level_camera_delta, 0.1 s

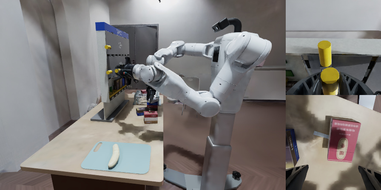R 39 291 941, -14 99 -9, 18 -6 -98, 66. L -146 90 849, -76 1 65, 0 -100 1, 20. Camera 447, 0 27 96, 100 0 0

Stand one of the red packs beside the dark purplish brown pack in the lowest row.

R507510491504505496500 L500500500500500500496
